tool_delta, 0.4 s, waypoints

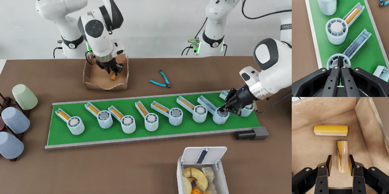R -149 844 776, 8 96 25, 95 0 -32, 37. L 340 781 517, -44 89 7, 14 -1 99, 0. Camera 880, 2 80 59, 100 -2 0

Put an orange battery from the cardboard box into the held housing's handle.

R493506513500501499499 L496496506501499500499
